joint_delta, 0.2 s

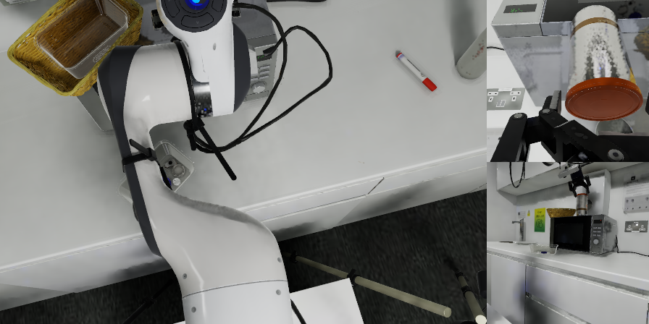R joints -8 -9 4 -101 2 126 -2, 643 -38 382, 55 -3 -83, 5 100 0, 87. Camera 140 -8 1050, 31 -7 -95, -22 -97 0

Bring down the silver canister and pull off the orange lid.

R500495500482498525499501
